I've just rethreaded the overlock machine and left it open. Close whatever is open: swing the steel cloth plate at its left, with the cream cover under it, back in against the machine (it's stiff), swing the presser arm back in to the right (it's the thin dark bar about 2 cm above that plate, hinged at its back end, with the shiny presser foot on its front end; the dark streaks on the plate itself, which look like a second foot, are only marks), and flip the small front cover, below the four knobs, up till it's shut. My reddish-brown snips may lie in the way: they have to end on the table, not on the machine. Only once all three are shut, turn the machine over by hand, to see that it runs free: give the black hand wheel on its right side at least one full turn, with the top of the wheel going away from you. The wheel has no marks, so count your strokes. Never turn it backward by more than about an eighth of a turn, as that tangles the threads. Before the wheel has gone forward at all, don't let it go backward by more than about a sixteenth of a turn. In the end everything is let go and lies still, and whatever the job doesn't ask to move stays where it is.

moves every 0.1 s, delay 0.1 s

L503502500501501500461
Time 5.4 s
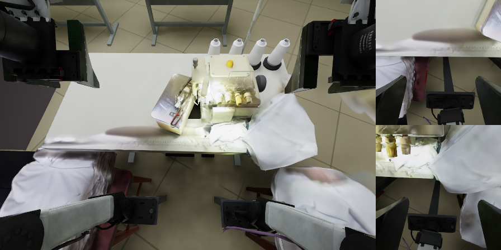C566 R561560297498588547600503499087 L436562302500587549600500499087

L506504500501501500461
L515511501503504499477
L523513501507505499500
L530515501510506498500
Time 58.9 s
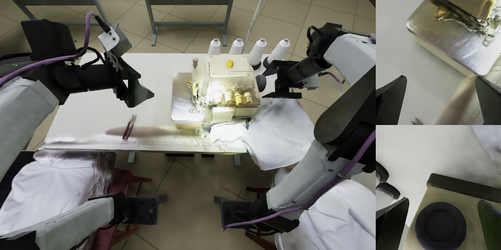C566 R575616344487593536495535407087 L466585321575542551557496418086

R509491510531498496500
R509489510532498496500
R506486510533498496500
R502485510533498495500
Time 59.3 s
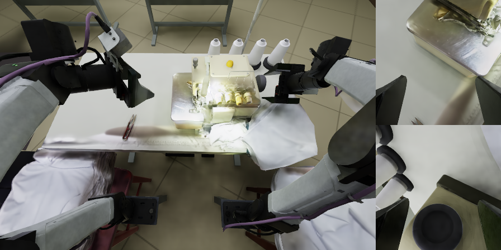C566 R577616344487580558495558419087 L466585321575542551557496418086

R499483510534499495500
R498482510534499496500
R499481509533500496500
R500479508532501496500
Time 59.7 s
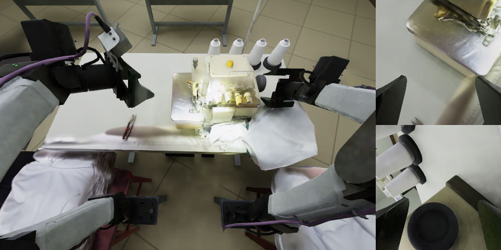C566 R575617344487562577496577437087 L466585321575542551557496418086

R500478507527501495500
R499477505523501495500
R501479504517501495500
R500485500511501496500
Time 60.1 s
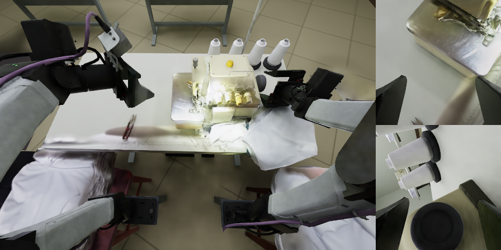C566 R574614347488546588496588453087 L466585321575542551557496418086

R500490497507501497500
R499495495505501498500
R498497494504501498500
R498498493503501498500
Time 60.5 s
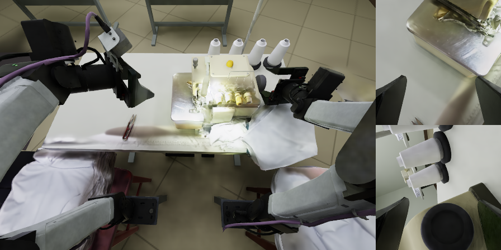C566 R575612347488543590497590457087 L466585321575542551557496418086

R494500497
R491499502502501498500
R493500504
R491502503
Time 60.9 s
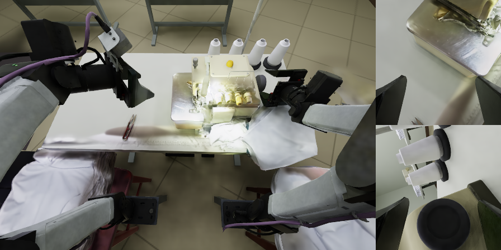C566 R573612346488541590497591459087 L466585321575542551557496418086

R492503502
R493504501500502498500
R493503501500503498500
R494502502500503498500
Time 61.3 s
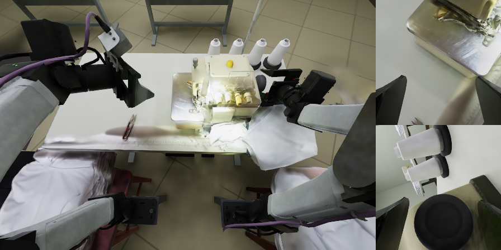C566 R569613347486541590498591459087 L466585321575542551557496418086

R494501502500503498500
R496500502500503498500
R499500501500503498500
R501501501500503498500
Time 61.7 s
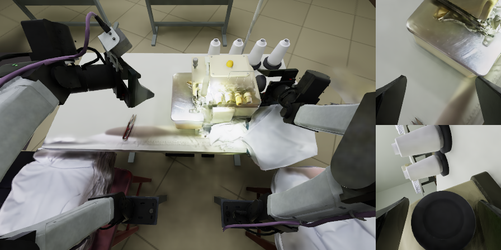C566 R567613347486541590498591459087 L466585321575542551557496418086

R502501500499503498500
R502502500499503498500
R502502500499503498500
R501502500499503499500
R501502500
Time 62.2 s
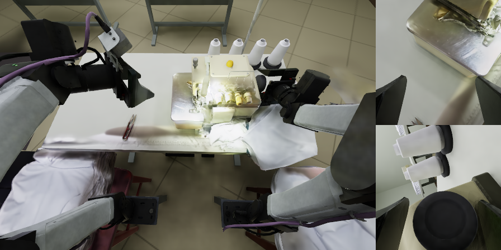C566 R567613347488541591498591459087 L466585321575542551557496418086

hold
hold
hold
hold
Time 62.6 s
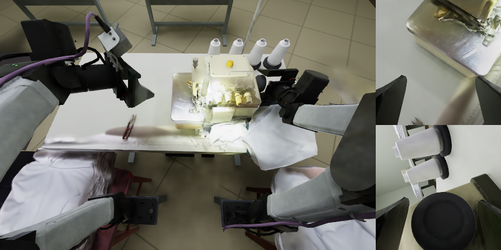C566 R567613347490541591498591458087 L466585321575542551557496418086

hold
hold
R499500499498499500460
R499501499496499500460
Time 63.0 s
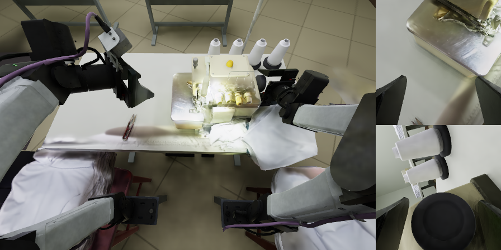C566 R567613347490541591498591458079 L466585321575542551557496418086

R499502499491500500460
R500502499487500501460
R500504498481500501460
R500505497477500501460
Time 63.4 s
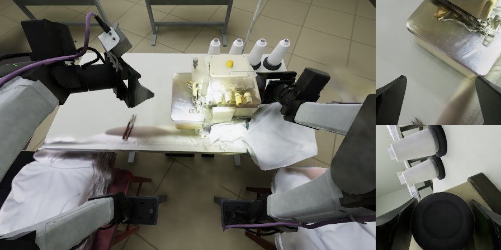C566 R567614347490547588498588452065 L466585321575542551557496418086

R500505496473500501490
R500505496471500501490
R500505495471500501490
R500505495471499502490
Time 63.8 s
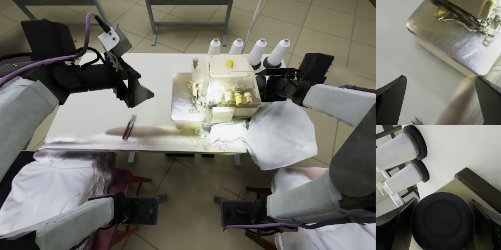C566 R567615346491568573499573432065 L466585321575542551557496418086

R500504494472499502490
R500504494472500502490
R500503494472500502490
R500503493472500502490
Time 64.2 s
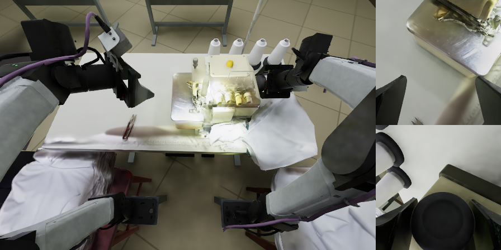C566 R567616345491588547499547412065 L466585321575542551557496418086

R500502493473500502490
R500502493474500502490
R500501494475500502490
R500501494477500503490
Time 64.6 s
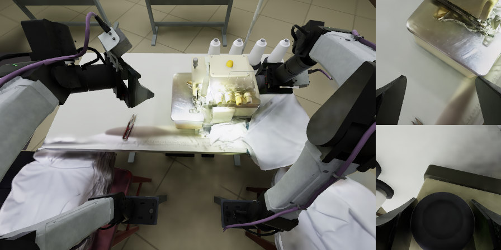C566 R567617344491597524499524403065 L466585321575542551557496418086

R500500495482500503490
R500500496486500503490
R500500498492500502490
R500500499495500502490
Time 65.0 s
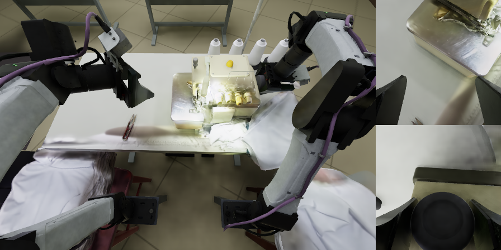C566 R567617343491600505499505400065 L466585321575542551557496418086

R501500500498501502490
hold
R511499501501500502523
R522498502503500502523
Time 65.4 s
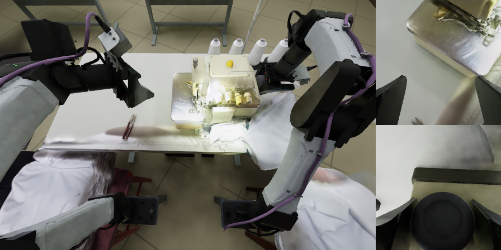C566 R567617343491600504499504400066 L466585321575542551557496418086

R525498504508500502521
R526502499510500503500
R517502497514499503500
R507495499519497503500
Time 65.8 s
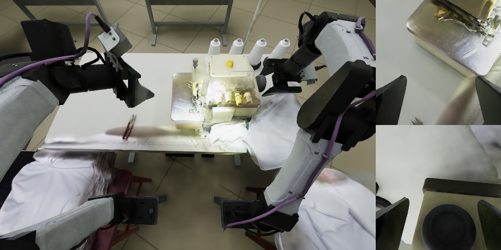C566 R576619344492599514496513401087 L466585321575542551557496418086

R503489506526496502500
R503487511529496501500
R505489513530497501500
R507490514531497501500
